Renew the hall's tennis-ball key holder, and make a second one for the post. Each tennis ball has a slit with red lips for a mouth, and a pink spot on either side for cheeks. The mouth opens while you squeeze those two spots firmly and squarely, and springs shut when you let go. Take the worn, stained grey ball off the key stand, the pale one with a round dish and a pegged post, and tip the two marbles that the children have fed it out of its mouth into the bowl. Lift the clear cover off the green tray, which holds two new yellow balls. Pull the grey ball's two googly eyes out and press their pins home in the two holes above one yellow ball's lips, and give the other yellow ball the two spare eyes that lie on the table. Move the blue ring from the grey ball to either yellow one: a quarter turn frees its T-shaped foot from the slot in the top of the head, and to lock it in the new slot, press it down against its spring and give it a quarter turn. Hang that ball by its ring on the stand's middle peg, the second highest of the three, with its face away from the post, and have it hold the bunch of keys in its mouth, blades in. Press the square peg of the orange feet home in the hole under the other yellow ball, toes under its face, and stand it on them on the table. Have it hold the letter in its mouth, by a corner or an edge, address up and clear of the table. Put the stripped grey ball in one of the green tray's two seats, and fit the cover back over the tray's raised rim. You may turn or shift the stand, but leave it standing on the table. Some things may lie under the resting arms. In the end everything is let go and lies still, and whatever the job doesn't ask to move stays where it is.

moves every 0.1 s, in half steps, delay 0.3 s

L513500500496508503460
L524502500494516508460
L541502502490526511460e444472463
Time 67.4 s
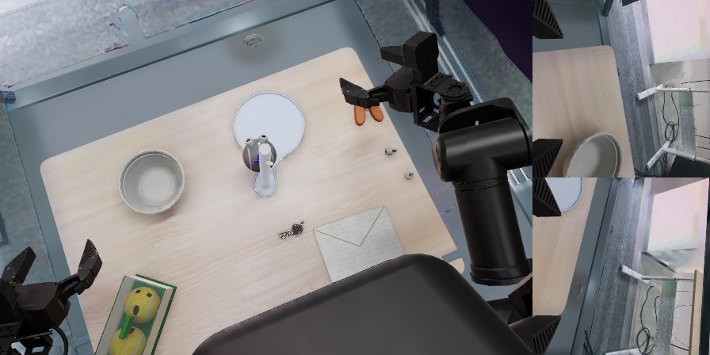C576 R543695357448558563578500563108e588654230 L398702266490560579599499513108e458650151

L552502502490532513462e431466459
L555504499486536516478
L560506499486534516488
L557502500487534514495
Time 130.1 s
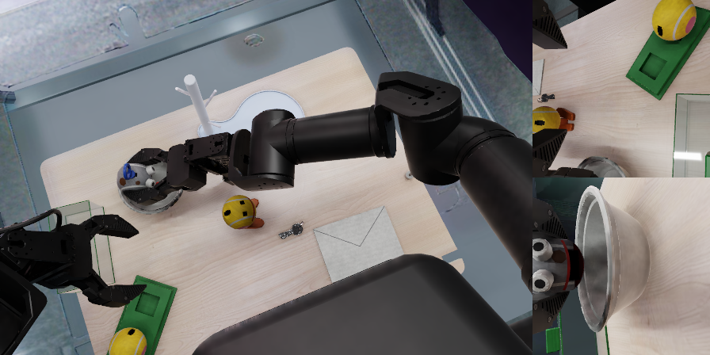C576 R424708297412548496503496400057e554630291 L442686253549587499474515595092e384593182

R548490505476518491490
R554490507472520489490
R557494506470522488490
R556494504470522488490
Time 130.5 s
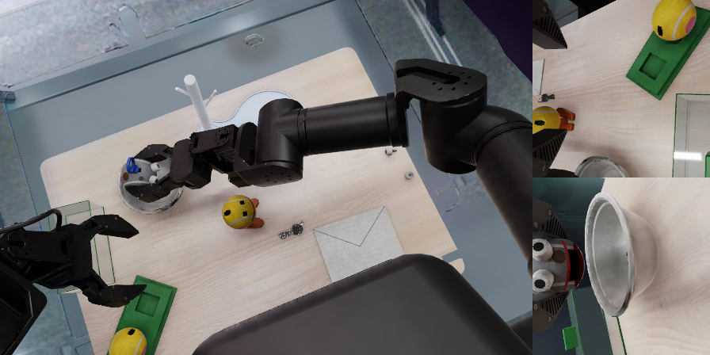C576 R429703297414551497495485401057e560627294 L442686253549587499474515595092e384593182

R556494504472520489490
R557494505472520489490
R559496505470522488490
R557496505470522488490
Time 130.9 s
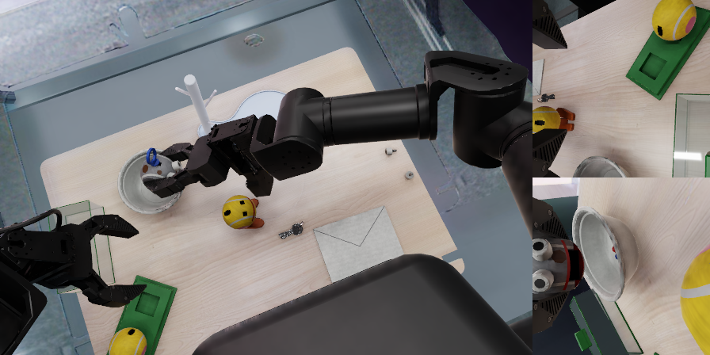C576 R440702298418557498478465409057e570626296 L442686253549587499474515595092e384593182

R555496506472520489490
R555496506472520489490
R556498504471522487490
R556500502471522487490
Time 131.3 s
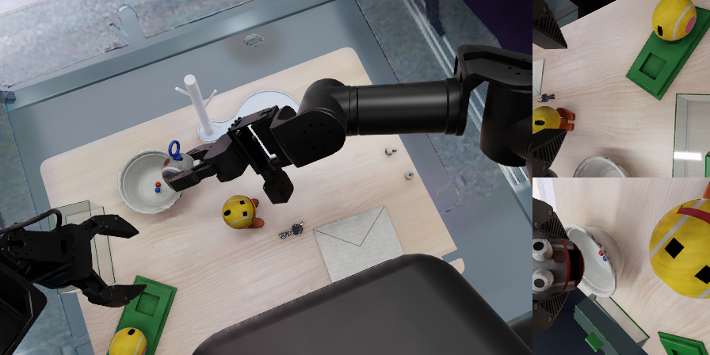C576 R451700299423563497461449423057e579624296 L442686253549587499474515595092e384593182

R554500503470520488490
R552502502470520488490
R551504504470522488490e533502487
R550506501471522487490e531504486
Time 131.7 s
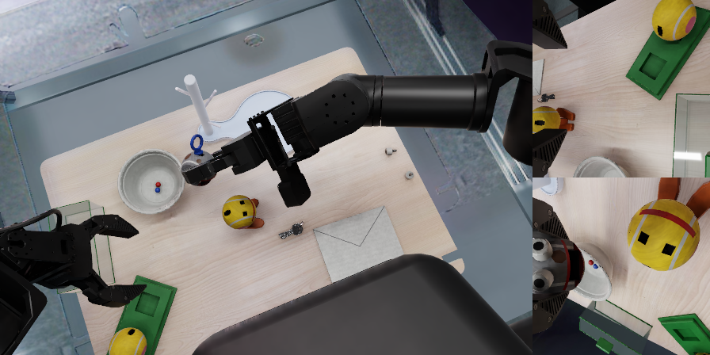C576 R462699299428569494446439442057e586622295 L442686253549587499474515595092e384593182

R549508499471520487490
R547508498470520488490
R548512500470522488490
R547514500471522487490
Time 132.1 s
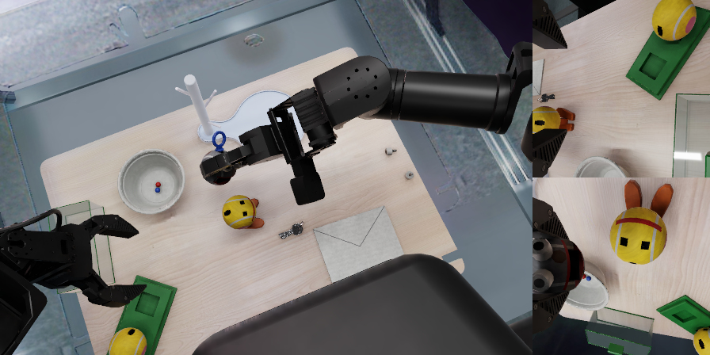C576 R471699299433573489434434466057e592622293 L442686253549587499474515595092e384593182

R545514499471522487490
R543514498471522487490
R543516498471520487490
R541518497471520487490
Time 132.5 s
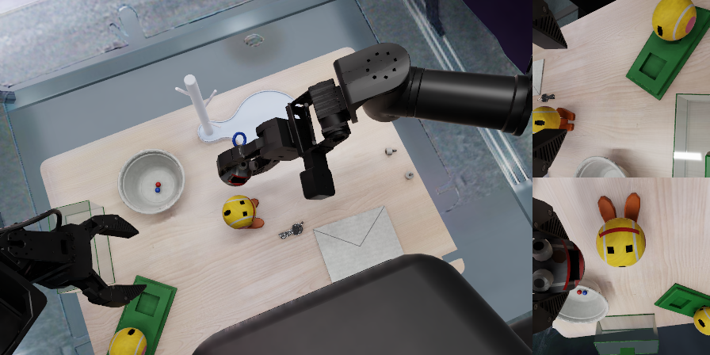C576 R480700299437575483425435491057e596621292 L442686253549587499474515595092e384593182

R541518497471522487490
R539520496471522487490
R538522494471520487490
R536524493471520487490
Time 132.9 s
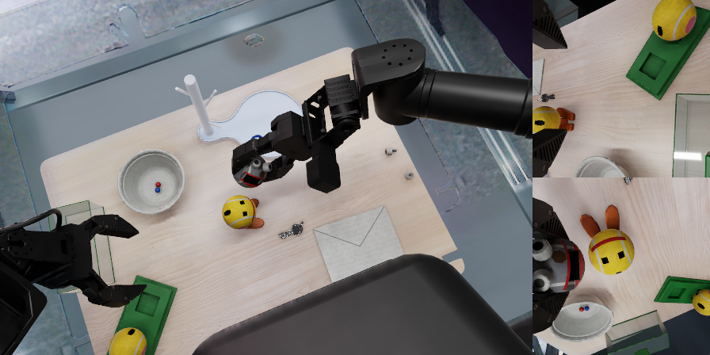C576 R487702298440576475420442516057e600621290 L442686253549587499474515595092e384593182

R536524493471522487490
R537526491469522486490
R538526489469520486490
R538526489469520486490
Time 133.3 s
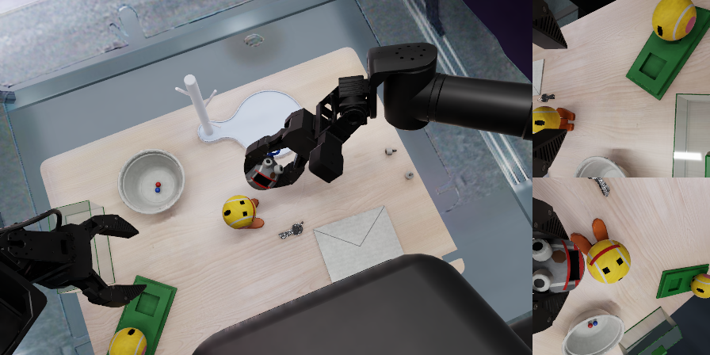C576 R493705297442575468420455539057e602621289 L442686253549587499474515595092e384593182

R536526488471520487490
R536526488471520487490e511512481
R536526488469522486490e511514481
R533522491471522487490
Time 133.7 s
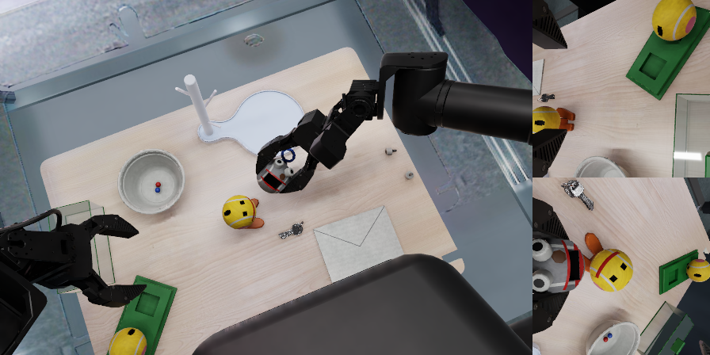C576 R499709296443572461424473559057e603622287 L442686253549587499474515595092e384593182

R531520490473518487490
R528526493478514490490
R520530494484510492490
R512522492489506495490
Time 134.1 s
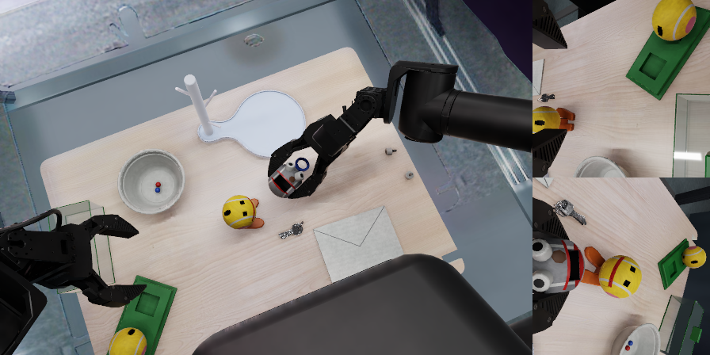C576 R505712294443568454433493574057e605624284 L442686253549587499474515595092e384593182

R508520493
R505520494
R503520493
R503520493
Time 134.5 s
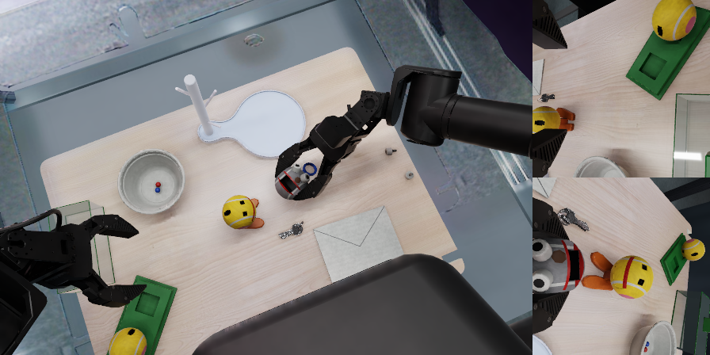C576 R508717294443566452438503578057e604626284 L442686253549587499474515595092e384593182

R503520493
R504518491
R504516491
R505510494
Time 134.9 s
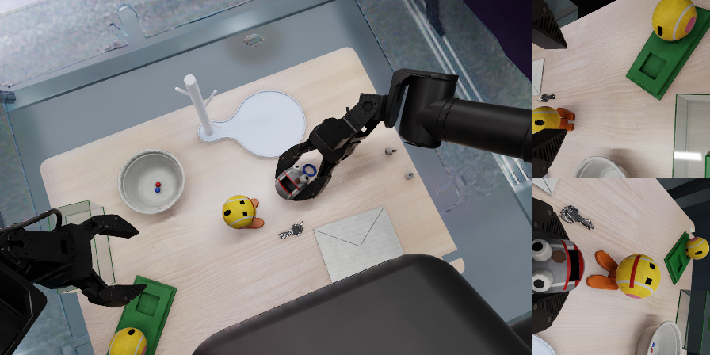C576 R508720294442566452438503578057e602627283 L442686253549587499474515595092e384593182

R503506493
R503504493
R503504493
R503504493
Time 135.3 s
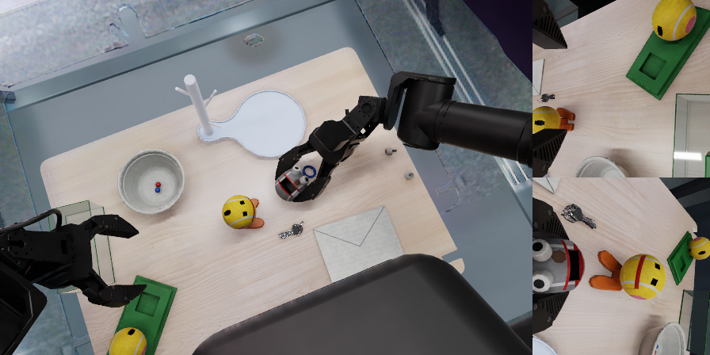C576 R508722294443566452438504578057e601628283 L442686253549587499474515595092e384593182

R503504493
R503502495
hold
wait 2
R501500498500500500536
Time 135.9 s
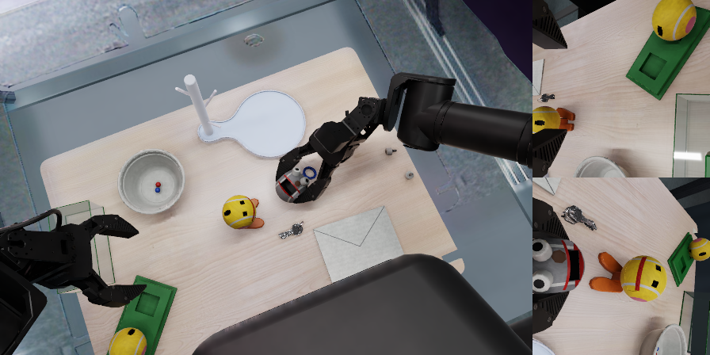C576 R508722293443566451438504578057e601629283 L442686253549587499474516595092e384593182

R501500498500500500536
R502500501500500500530
R502502501500500500513
R502502501
hold
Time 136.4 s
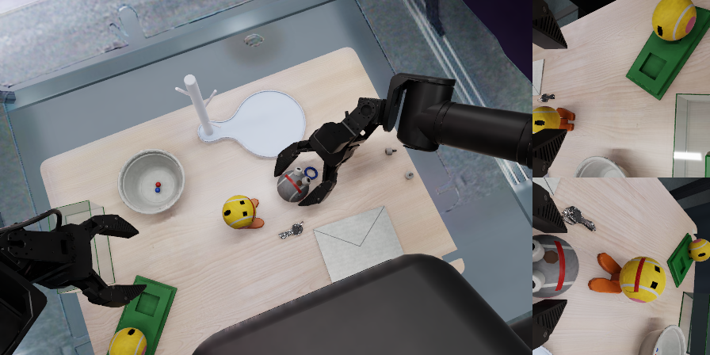C576 R508722293443566451438504578084e601629283 L442686253549587499474516595092e384593182

hold
hold
R516484514
R528468524
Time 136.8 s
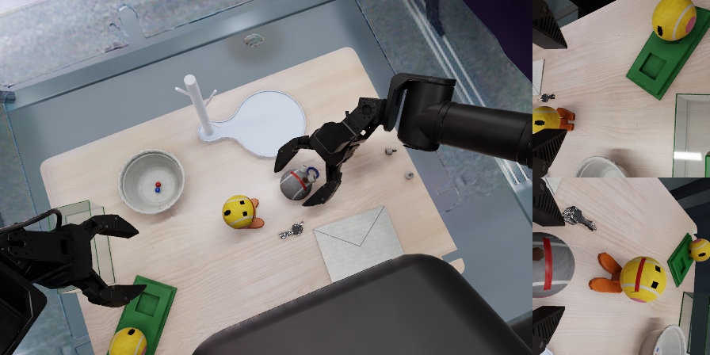C576 R509722293443566451438504578092e601628283 L442686253549587499474516595092e384593182

R539454540
R539448545
R531458539
R531458537 L505502503
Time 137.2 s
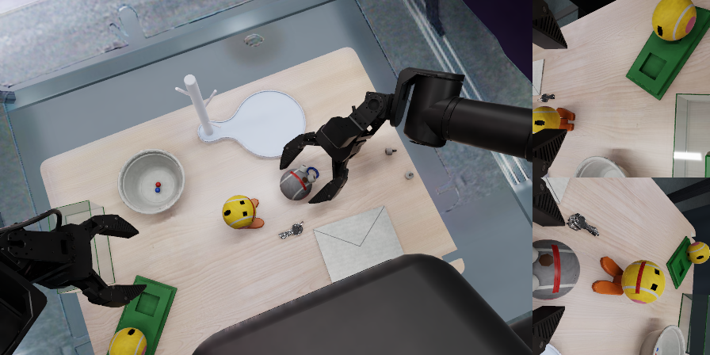C576 R513719295443566450437505578092e604626283 L442686253549587499474516595092e384593183

R536452537 L510502507
R532460539 L508502506
R520472529 L527506522502494501500
R513478519 L547512537504488500500
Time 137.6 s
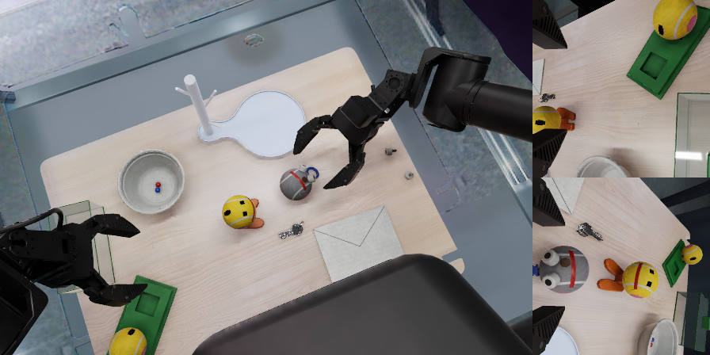C576 R520710301443566450437505578092e608621284 L443686254549587499474515595092e384593184

R510482516 L548508534504492500500
R504488511 L545510532503492499500
R501494507 L552510540504490500500
R499496506 L554512541504490500500
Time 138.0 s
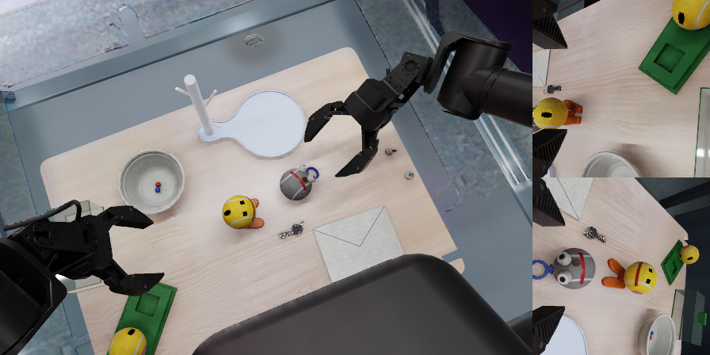C576 R524705305443566450437505578092e611618284 L450688259549587503469514594092e384595191

R499496506 L557514540504490500500
R499496506 L557516540503490499500
R497496505 L557516538503490499500
R497496505 L555518539504490500500
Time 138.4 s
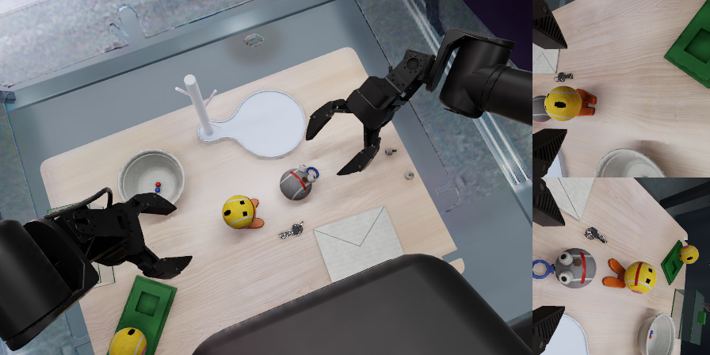C576 R525705306443566451437505578092e611617284 L460690267549586510462511592092e386598203

R497496505 L556522535504490500500e530548545
R497496505 L557522533504490500500e533550542
R497496505 L561526530504490497500
R500496504 L558528531504488497500
